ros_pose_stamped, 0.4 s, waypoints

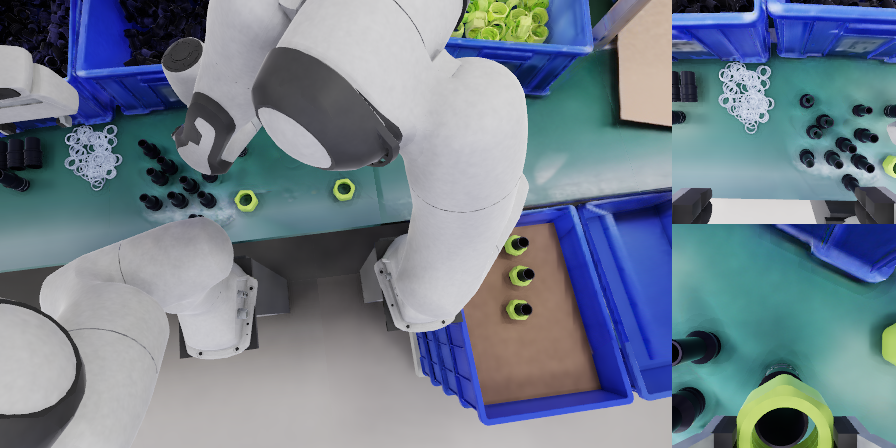R 329 150 79, -2 -2 -100, 41 -91 1, 47. L 279 424 303, 0 0 -100, 2 -100 0, 78. Camera -81 -36 865, 22 -3 -97, -12 -99 0
right_pose: {position: {x: 0.3294, y: 0.1500, z: 0.0787}, orientation: {x: 0.978, y: 0.207, z: -0.012, w: 0.008}}
right_gripper: {position: 0.0470}
left_pose: {position: {x: 0.2790, y: 0.4240, z: 0.3033}, orientation: {x: -1.000, y: -0.012, z: 0.001, w: 0.002}}
left_gripper: {position: 0.0780}

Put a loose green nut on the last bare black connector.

right_pose: {position: {x: 0.3324, y: 0.1537, z: 0.0767}, orientation: {x: 0.978, y: 0.206, z: -0.001, w: 0.001}}
right_gripper: {position: 0.0358}
left_pose: {position: {x: 0.2791, y: 0.4241, z: 0.3030}, orientation: {x: -1.000, y: -0.012, z: 0.001, w: 0.002}}
